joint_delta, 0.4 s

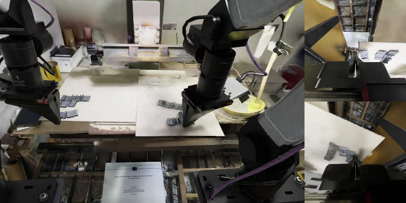R joints 16 75 33 -44 2 89, 175 -149 18, 7 -1 -100, -96 -29 -6, 0. L joints -3 88 43 -51 -2 -86, 200 190 18, -9 3 -99, 99 -12 -10, 0. Camera -162 -10 347, 79 -10 -61, -9 -100 4

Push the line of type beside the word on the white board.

L500498504501500500500
